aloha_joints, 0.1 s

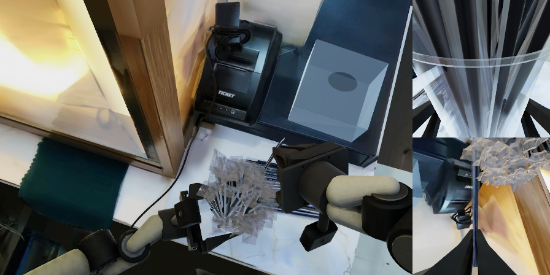R joints 38 141 102 -109 -15 -49 -22, 432 9 286, 47 57 -68, -62 75 21, 4. L joints 20 75 -7 -146 44 -7 -21, 371 50 52, 47 -88 -8, -88 -47 -1, 75. Camera 204 54 984, 30 9 -95, 29 -96 0
[0.345, 1.316, -0.120, -2.543, 0.760, -0.115, -0.363, 0.83, 0.672, 2.468, 1.774, -1.906, -0.263, -0.862, -0.381, 0.04]

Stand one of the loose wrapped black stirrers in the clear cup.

[0.345, 1.316, -0.120, -2.543, 0.760, -0.115, -0.363, 0.76, 0.757, 2.443, 1.812, -1.987, -0.399, -0.824, -0.282, 0.00]
